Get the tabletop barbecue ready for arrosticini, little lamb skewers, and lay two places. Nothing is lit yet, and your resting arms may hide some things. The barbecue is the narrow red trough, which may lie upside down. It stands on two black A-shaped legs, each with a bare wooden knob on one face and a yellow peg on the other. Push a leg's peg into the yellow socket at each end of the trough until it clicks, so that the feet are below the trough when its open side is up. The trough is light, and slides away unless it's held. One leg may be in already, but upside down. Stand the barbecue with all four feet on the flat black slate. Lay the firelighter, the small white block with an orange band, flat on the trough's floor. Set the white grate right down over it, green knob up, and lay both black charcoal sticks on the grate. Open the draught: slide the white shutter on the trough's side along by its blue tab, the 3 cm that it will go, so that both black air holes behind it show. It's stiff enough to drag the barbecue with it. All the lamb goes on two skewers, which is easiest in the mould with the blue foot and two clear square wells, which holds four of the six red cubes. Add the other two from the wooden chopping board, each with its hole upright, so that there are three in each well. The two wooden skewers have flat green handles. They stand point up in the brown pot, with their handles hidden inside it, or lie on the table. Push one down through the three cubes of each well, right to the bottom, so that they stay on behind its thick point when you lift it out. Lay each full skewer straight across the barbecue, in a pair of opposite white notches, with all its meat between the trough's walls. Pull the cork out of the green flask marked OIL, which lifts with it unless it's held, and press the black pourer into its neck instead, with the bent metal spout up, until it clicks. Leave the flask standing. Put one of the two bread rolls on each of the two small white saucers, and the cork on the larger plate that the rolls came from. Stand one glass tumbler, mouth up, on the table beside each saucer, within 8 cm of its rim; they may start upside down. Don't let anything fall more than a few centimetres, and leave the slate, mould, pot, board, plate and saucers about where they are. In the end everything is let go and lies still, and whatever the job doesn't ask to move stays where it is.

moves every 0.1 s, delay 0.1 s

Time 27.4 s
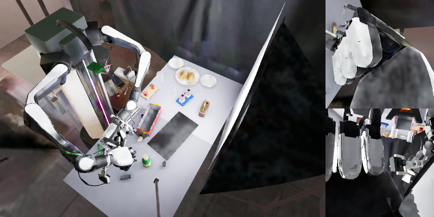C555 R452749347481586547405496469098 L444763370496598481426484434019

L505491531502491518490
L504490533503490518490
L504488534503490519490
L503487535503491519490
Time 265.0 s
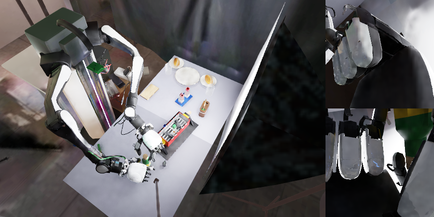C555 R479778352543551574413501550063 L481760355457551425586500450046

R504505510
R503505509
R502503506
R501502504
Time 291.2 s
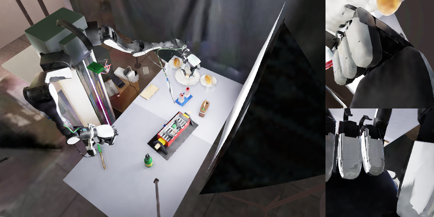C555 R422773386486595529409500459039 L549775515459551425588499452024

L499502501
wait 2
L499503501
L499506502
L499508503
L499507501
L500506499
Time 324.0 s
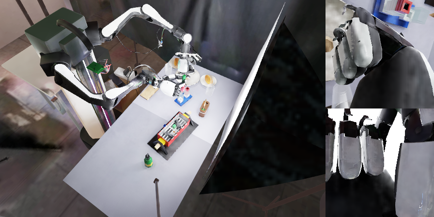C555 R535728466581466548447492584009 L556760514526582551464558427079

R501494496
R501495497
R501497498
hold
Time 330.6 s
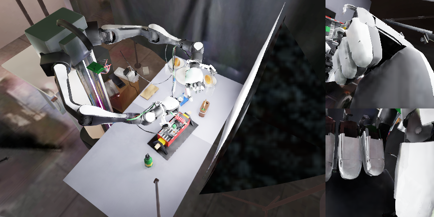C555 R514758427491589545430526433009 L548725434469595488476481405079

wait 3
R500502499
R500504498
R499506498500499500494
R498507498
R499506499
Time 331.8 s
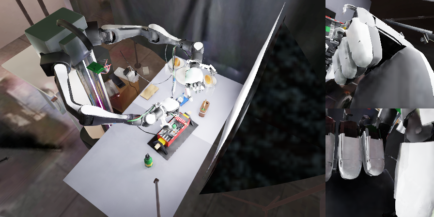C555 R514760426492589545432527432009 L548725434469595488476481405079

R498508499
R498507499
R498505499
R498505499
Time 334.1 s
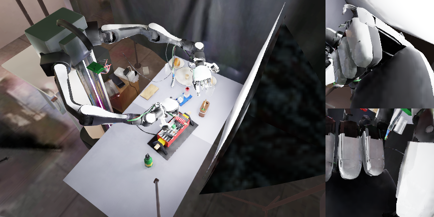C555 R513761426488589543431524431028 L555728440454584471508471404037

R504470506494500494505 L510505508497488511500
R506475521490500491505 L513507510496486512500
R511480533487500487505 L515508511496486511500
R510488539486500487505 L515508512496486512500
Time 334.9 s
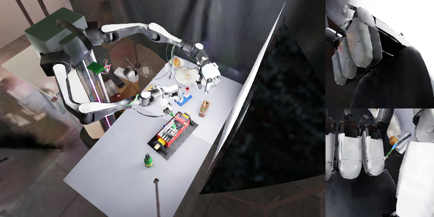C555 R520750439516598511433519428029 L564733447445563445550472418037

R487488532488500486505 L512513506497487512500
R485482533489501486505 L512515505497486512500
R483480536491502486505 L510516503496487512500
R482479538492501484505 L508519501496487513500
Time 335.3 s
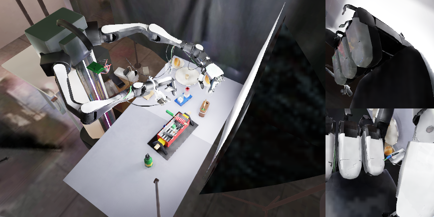C555 R516746447536593491434518427029 L569737451447550431569478431037

R482480537492500483505 L508522499497487513500
R487488527496499491500 L505515499499492507500
R487490524497499492500 L503515496499493506500
R489487521496499489500 L502516495497493508500
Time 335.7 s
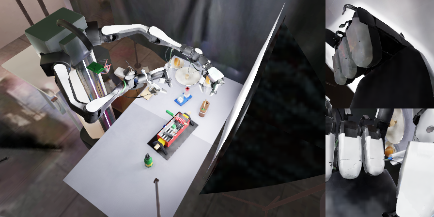C555 R511740458552583481437522425029 L572744451452540422581486443037

R488488520496499489500 L502517495497493509500
R491493516498499494500 L500512496499496505500
R492494515499499496500 L499509495499496503500
R494492512499499495500 L499509494499496504500
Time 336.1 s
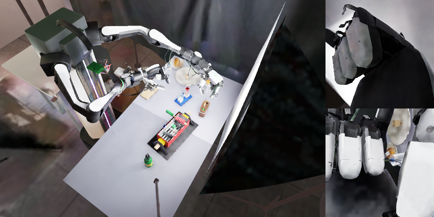C555 R508737462561575476439525425029 L573749450455533417586492450037

R494492512499499494500 L499509495499496505500
R494494512499499495500 L499509496499497504500
R494495511499499496500 L498508495499498504500
R495494510499499496500 L498508494499498503500
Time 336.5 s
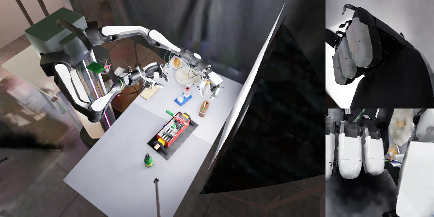C555 R506735464566570474441528424029 L573751449458529414589496455037

R495494510499499496500 L499508495499497503500
R496494509499499497500 L499507497499497503500
R497496507 L499504498
R499497506 L499502498
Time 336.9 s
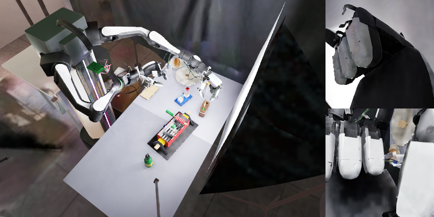C555 R505734466569566472442528424029 L573753448460527412591498458037

R500497504 L499501499
R500497504
R500497503
R500497503
R500497503
R500498502
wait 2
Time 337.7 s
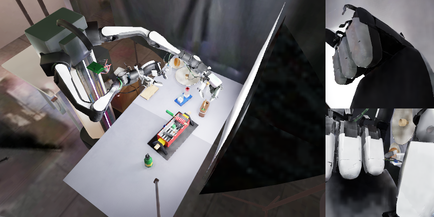C555 R504734467570566473442529423029 L573753448460527412591498458037

hold
L497501492
L494502486
L493502486
L493501487
L495502490
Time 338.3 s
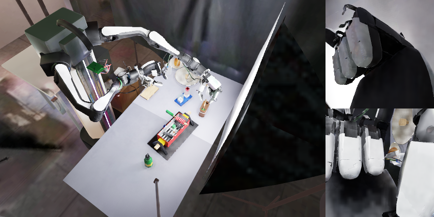C555 R504734467570566473443529423029 L571755444460528413591499458037

L496501491
L496501491
L496501491
L496501492
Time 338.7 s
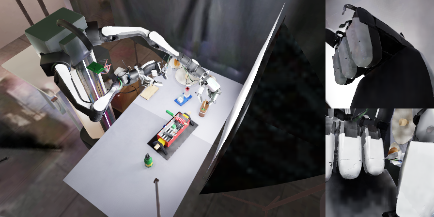C555 R504733467570566473443529423029 L570756441460528412591499458037

L496501492
L497501494499499501500
L498500496
L499499498
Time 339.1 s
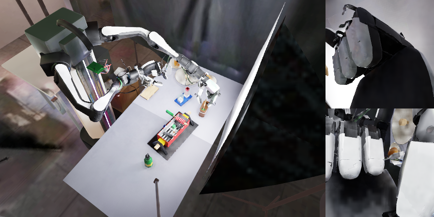C555 R504733467570566473443529423029 L569757439461527412591499459037

hold
hold
L500499500500500499465
L500500500500500499465
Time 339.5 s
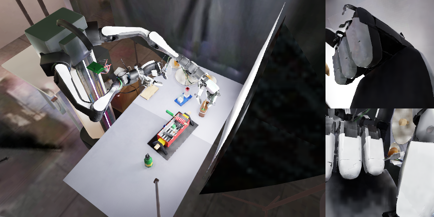C555 R504733467570566473443529423029 L568757438461527412591499459030

L500499499499500501480
hold
hold
hold
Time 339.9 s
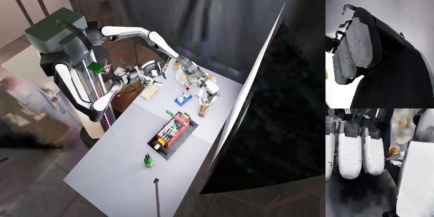C555 R504733467570566473443529423029 L568757438460526412591500459005

hold
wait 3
R500515500 L501488502
R501530499 L502476504
R501534498 L503473505500499499500
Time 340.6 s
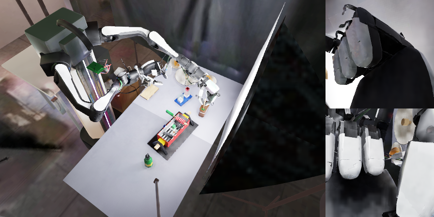C555 R504733467571565474444530423029 L568756438460527412591500459005

R500539497 L504472506
R500538499 L502471504
R500532500 L502476503
R499519499 L496478502503497497500
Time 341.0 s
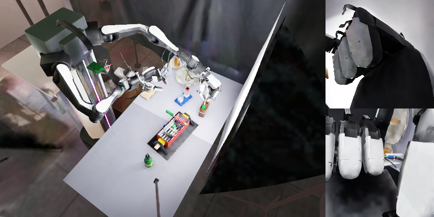C555 R505746467571565474444530423029 L568745438461525411592500460005

R500507500 L489477500505494498500
L474484495505492503500
L465496494509492505500
L470503496509494504500
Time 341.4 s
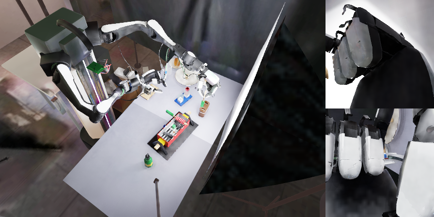C555 R504752467569567473443528423029 L564737438469533411595502468005

L470504495509497508500
L471506495512499512500
L474504496510498516500
L479502499510499517500
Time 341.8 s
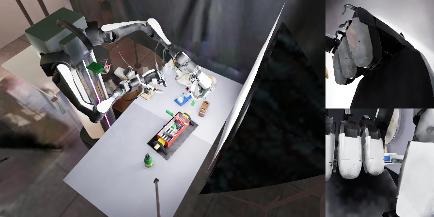C555 R504752467570567473443528423029 L553740437468544416595515472005

L482501501510500517500
L483500502509500517500
L482501504510501517500
L482501505510502517500
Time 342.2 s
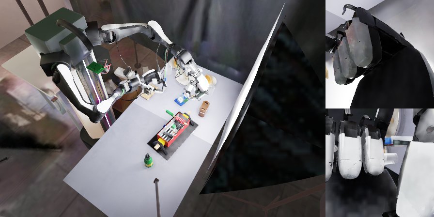C555 R504752467570567473443528423029 L545742440456550425588542476005

L480503507510502517500
L478504508509501517500
L477506510509501516500
L480506509508501514500
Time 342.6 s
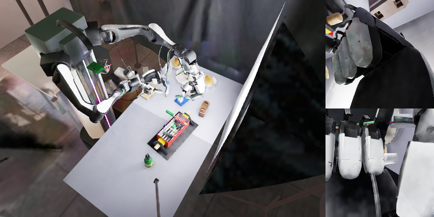C555 R504752467570567473443528423029 L537744444443548434575563481005

L483506508507501511500
L486505506505501509500
L488505505504501507500
L491504504503501506500
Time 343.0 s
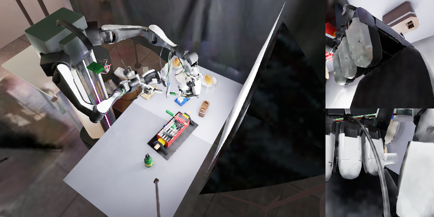C555 R504752467570567473443528423029 L531745447435544438565575485005

L492503504503501504500
L493502503503500504500
L493502503503501504500
L493503503502501504500
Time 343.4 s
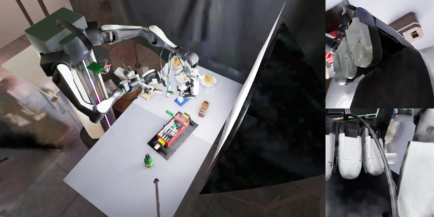C555 R504752467570567473443528423029 L528746448432543441560579488005

L494502502502501503500
L496501501
hold
hold
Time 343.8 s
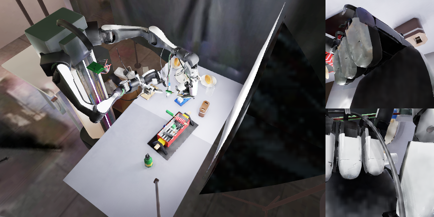C555 R504752467570567473443528423029 L526747449430542442557581489005

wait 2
R505505498501499499500
R511510497502499498500
R508510496
R507511495500500499500
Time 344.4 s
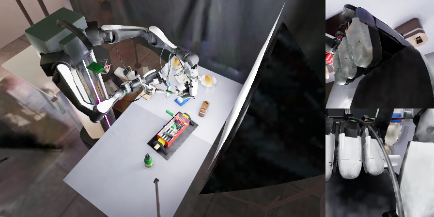C555 R507751467572565476445532423029 L526747449430542442557581489005

R507511497
R508510497500499499500
R505508497
R504507497
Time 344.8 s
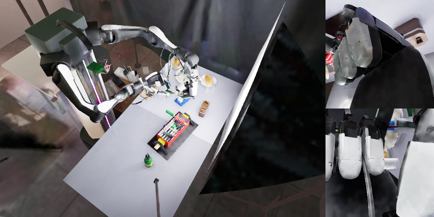C555 R510755466573564477446534423029 L526747449430542442557581489005

R504506498500499499500
R505507499
R505508498
R505508498500500500500
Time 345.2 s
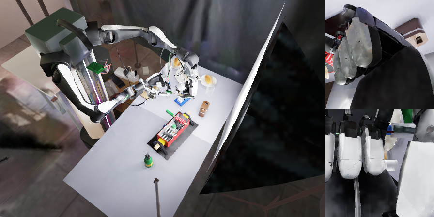C555 R512756465575563478447535423029 L526747449430542442557581489005

R503505499
R501504499
R499503500
R499502500
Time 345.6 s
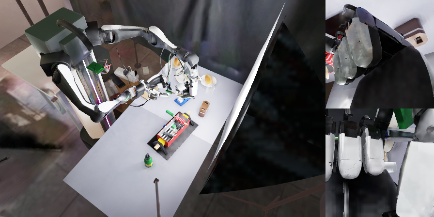C555 R513758464575563478447535423029 L526747449430542442557581489005

R499502500
hold
R499501500500500500468
R499501500500500500468
R500500500500500500482
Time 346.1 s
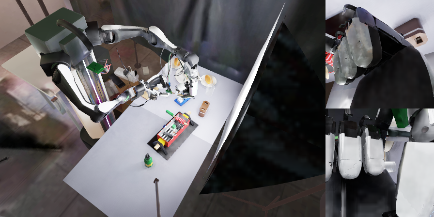C555 R513758464574563478447535423015 L526747449430542442557581489005

R500500500500500500494
R500500500501500500494
R500500500501500500494
hold
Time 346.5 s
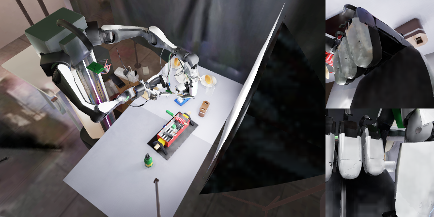C555 R513758465575563478447535423010 L526747449430542442557581489005

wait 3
L500500500500500500529
L500500500500500500529
L500500500500500500520
L500500501500500500512
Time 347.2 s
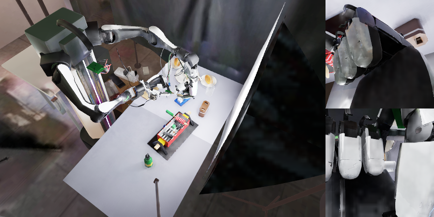C555 R513759465574563479447536423010 L526747449430542442557581489017

L500500500500500500508
L500500500500499500506
L500500500500499500505
L500500501500500500505
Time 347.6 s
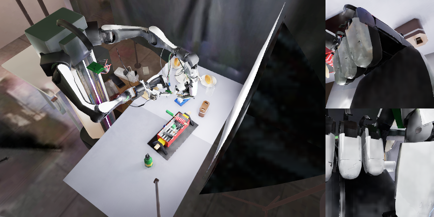C555 R513759465574563479447536423010 L526747449430542442557581489022

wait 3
L506496505
L512493509
L513492509
L509494505
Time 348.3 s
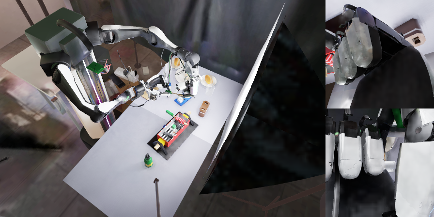C555 R513759465574563479447536423010 L527746451428542444556582489023

L507496505
L506496505
L506496504
L506496503
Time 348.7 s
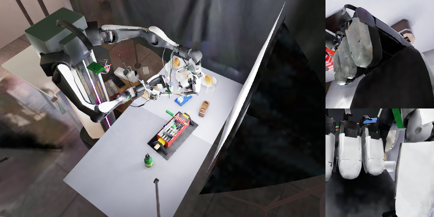C555 R513759465574563479447536423010 L531744454430542443557581490023

L505496503
L505496503
L505497504
L503498502
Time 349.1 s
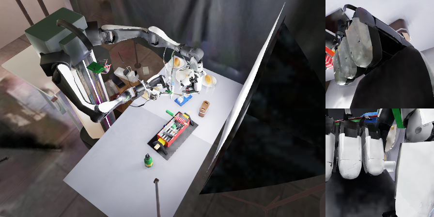C555 R513759465574563479447536423010 L533743456430542443557581490023

hold
hold
hold
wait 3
R503496502504501501494 L507498513498500499540
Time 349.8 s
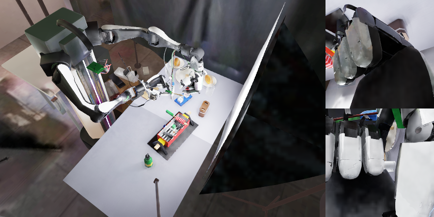C555 R513759465574563479447536423010 L534743456430542442557581490023

R506492503509502503494 L515497526496500497540
R508490504512502504494 L521497534496498496540
R507488504508502501494 L517499528498497497537
R506490504507502501494 L515499527497497497528
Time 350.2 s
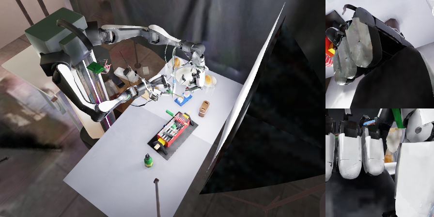C555 R515757464571569484443541429010 L538742464430542442559579486059

R506492505509502503494 L516498530496498496518
R507492505511502504494 L518496534496497495511
R506491504507501502494 L513498525498497497508
R506491504507502502494 L513499527497498497506
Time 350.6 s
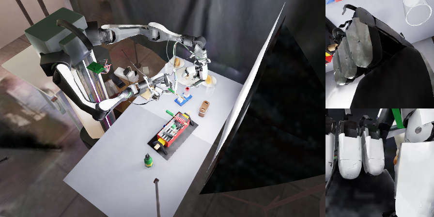C555 R517755465567573490439547436010 L544740474434542438564575484076

R507493504510502504494 L514498531496499496505
R508490505511502503494 L516497534495498495505
R506491503506501501494 L511499524497497497505
R506492503507502502494 L511501527498496497500
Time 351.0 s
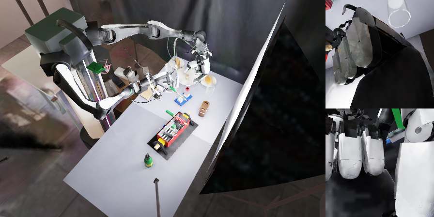C555 R520752467564577498435552444010 L549739484436543437568571480078

R506493504510502504494 L513500532497498496500
R508491504511502504494 L514499535495498495500
R506491503506502501494 L510500524497497497500
R507491504509502502494 L504502513499497500500
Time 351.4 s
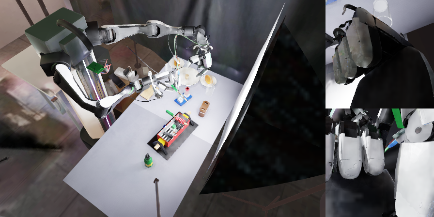C555 R522750467560580505431555453010 L553739494439544434572566478078

R509490506515503505494 L501501505
R512487505517504506494
R513483506516504505494 L500499498
R513483506516504505494
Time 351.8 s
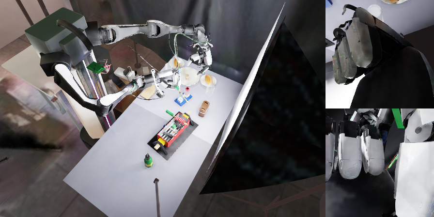C555 R525747469554582519425557468010 L555740498441544432572566480078

R512485507517503506494
R512485506517504506494
R512485505516504506494
R512485505517504505494
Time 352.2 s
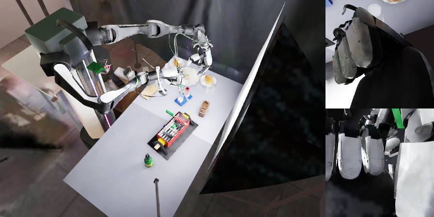C555 R530742470548580536418556487009 L555739497441544432572566480078

R512485505517504505494
R512486505516504506494
R512485505516504506494
R512485506517504505494
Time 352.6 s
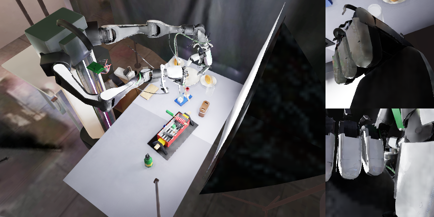C555 R534738472544573552413549506009 L555739497441544432572566480078

R512485505517504505494
R511486505516504505494
R511486505517504505494
R511486505517503506494
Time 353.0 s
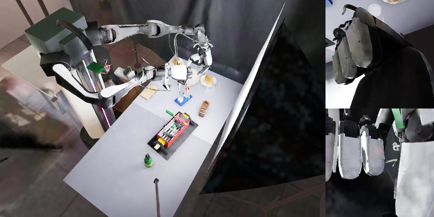C555 R538733474543562566410538523009 L555739497441544432572566480078

R511487505516503506494
R511486505517504505494
R510487505517504505494
R509489505517504506494
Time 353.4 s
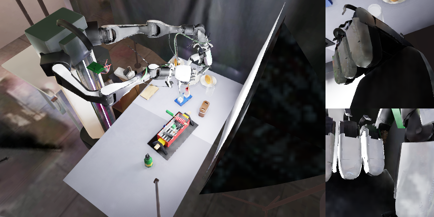C555 R542728475542547577409523535009 L555739497441544432572566480078

R509489504517504506494
R508490503517504506494
R506492503516504505494
R503499502510502503494
